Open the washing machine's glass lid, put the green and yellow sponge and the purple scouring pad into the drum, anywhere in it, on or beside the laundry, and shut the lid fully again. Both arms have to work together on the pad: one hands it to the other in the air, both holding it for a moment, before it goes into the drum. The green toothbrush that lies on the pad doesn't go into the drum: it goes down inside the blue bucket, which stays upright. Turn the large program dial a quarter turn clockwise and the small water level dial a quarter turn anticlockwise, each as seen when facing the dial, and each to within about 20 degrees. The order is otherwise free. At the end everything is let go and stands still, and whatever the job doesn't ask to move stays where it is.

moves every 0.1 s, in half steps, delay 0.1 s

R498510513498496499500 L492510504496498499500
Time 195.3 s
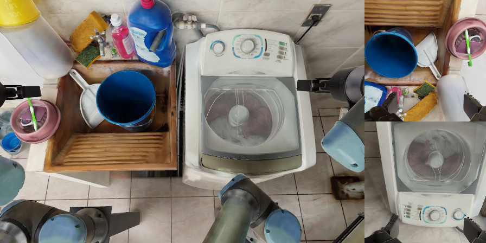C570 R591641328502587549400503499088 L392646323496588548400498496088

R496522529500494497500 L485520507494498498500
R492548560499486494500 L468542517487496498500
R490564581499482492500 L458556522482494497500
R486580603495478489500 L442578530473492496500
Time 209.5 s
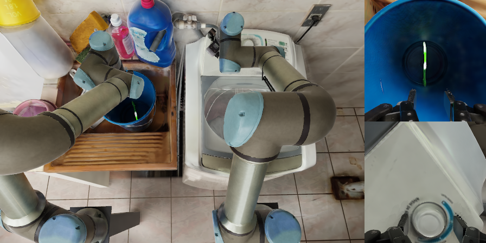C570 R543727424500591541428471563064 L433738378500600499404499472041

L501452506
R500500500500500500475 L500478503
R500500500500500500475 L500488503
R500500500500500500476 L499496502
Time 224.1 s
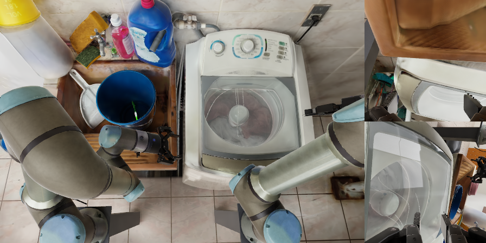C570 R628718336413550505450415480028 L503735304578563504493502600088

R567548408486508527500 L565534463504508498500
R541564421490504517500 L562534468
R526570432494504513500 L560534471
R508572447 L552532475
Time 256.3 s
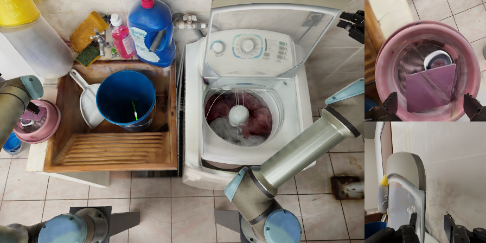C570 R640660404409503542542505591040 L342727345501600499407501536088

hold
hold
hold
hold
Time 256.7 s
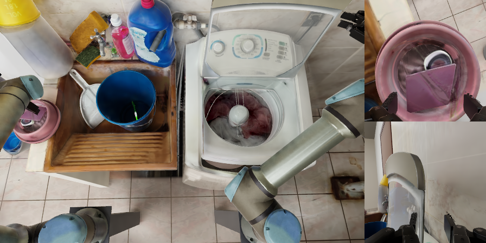C570 R640660404409503542542505591040 L342727345501600499407501536088

R499500480 L500518497500502500500
R499500463 L499534494
R496498419 L499544494
R496496392 L498542496
R491494364 L497534498
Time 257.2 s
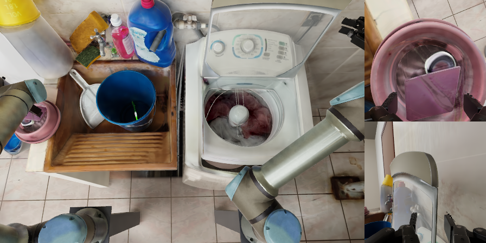C570 R640661395409502542542505591040 L342733344501600499407501537088

R489494360502500497500 L498526499
R465498365509494494500 L497520500
R447500377515490489500 L497520500
R410502405526480484500 L497516500
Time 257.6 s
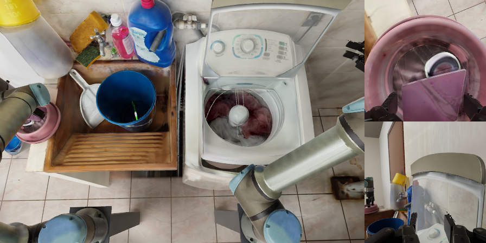C570 R634661367408503539539500592040 L342739344501600499407501537088

R388504426533476477500 L498514499
R364506453540472474500 L498508499
R358506466542472471500 L498504499
R355506473542470471500 L497500500502500501460
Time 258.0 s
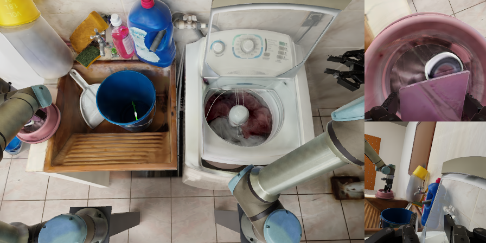C570 R612662357404510526522473594040 L342740344501600499407501537088

R355508473542468471500 L497500500502500501460
R355510473542468471500 L499498502500500500460
R356510475544468472500 L500498500500500500460
R356508475544470472500 L500498500500500500460
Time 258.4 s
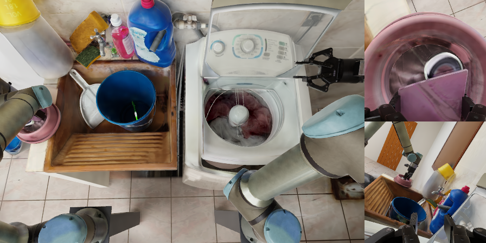C570 R589663353403521512500450586040 L342741344500600499407501537076

R356508475544470472500 L499500502500500500460
R355508473544470472500
R356508475542468471500
R356508475542470471500
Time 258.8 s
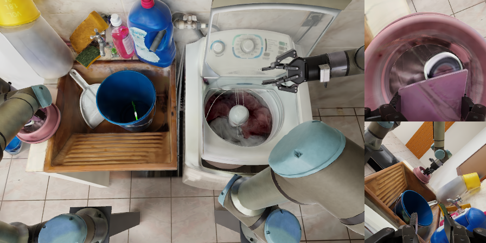C570 R562665348407537502474430567040 L342740344500600499407501537075

R355510476542470471500
R356510475543470474500
R358510476543468474500
R361508475543470474500
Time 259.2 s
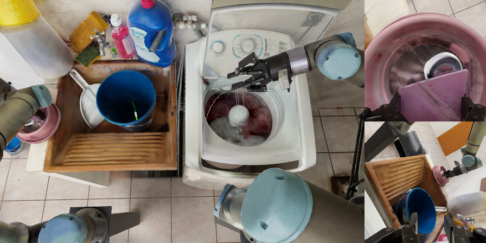C570 R533667343417555496447422534040 L342740344500600499407501537075

R362508476541470473500
R382506480534476475500
R399506483529478479500
R433504487521486488500
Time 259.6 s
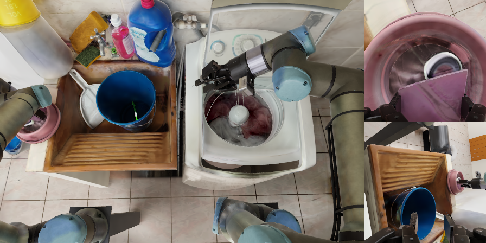C570 R511668340427568498432427507040 L342740344500600499407501537075

R454504489513490492500
R479502495505496496500
R490500498
hold
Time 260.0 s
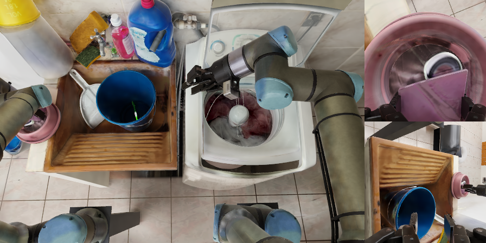C570 R505669339430571498429430499040 L342740344500600499407501537075

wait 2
L500480500
L500460500
L502424501
L504404501
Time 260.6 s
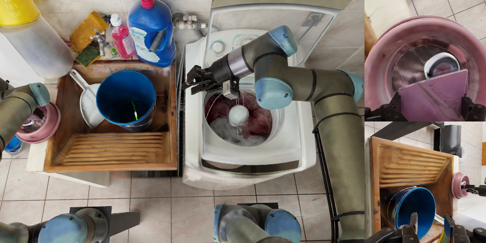C570 R505669339430571498429430499040 L342735344501600499407501537075

L524392500504506498490
L544396500505510496490
L584418498510518490490
L610436500510522485490
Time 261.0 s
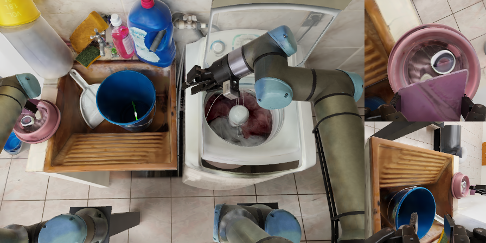C570 R505669339430571498429430499040 L349716344503600502409502542075

L638460495513528482490
L646466495513530482490
L651472494514532480490
L650472496514532480490
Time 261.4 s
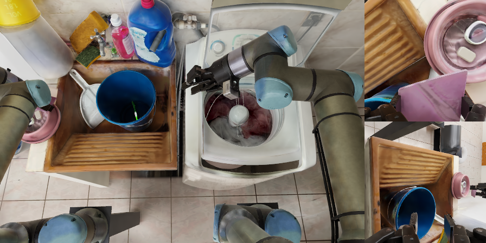C570 R505669339430571498429430499040 L375709343516598508419508558075

L649472493514532480490
L649472493513532482490
L651470494514532480490
L651472494514532480490
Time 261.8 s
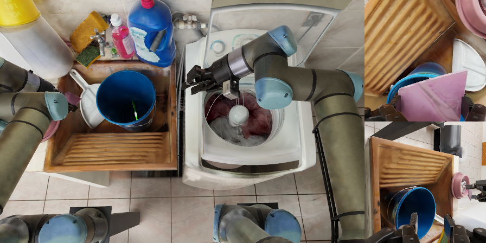C570 R505669339430571498429430499040 L402704342530595511434512574075

L649472493514532480490
L649472493513532482490
L651472491514530480490
L651472491514530480490
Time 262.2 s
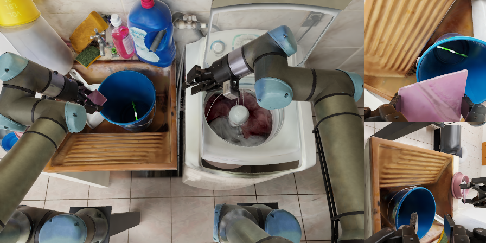C570 R505669339430571498429430499040 L430699341543589512452512587075

L649472490514530480490
L649472493513532482490
L651474491513532482490
L651472491514532480490
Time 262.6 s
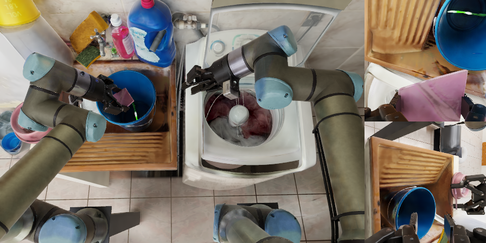C570 R505669339430571498429430499040 L454694339555583510468510594075

L648470492514532480490
L645470492514530480490
L625476493512526484490
L607480494509522487490
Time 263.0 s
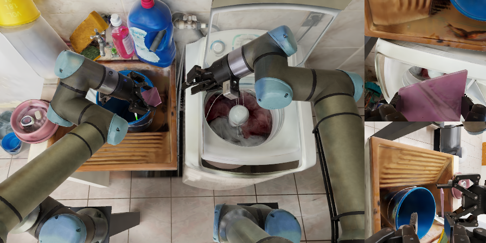C570 R505669339430571498429430499040 L480689338566575505488504599075

L571486496506516492490
L551488497505512493490
L524494497502504497490
L513496499
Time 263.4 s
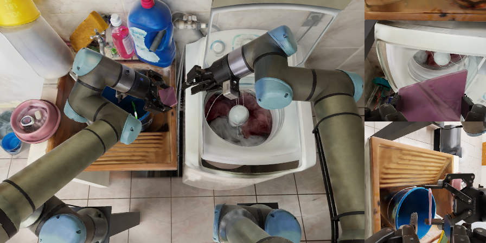C570 R505669339430571498429430499040 L493687338570571501498500600075

hold
hold
hold
R490512500
R478522499
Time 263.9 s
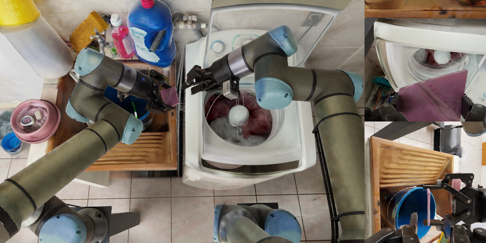C570 R504669339430571498429430499040 L494687338570571501498500600075

R467538499
R462542498
R460546498
R460544498
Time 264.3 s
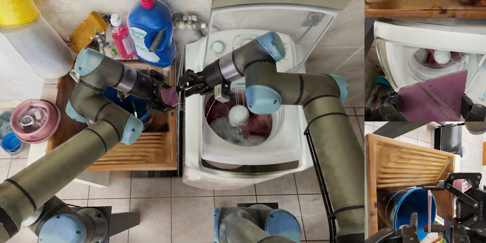C570 R498676339430571498429430499040 L494687337570571501498500600075

R467536499
R472530498
R487516498500500500460
R494510498500500500460
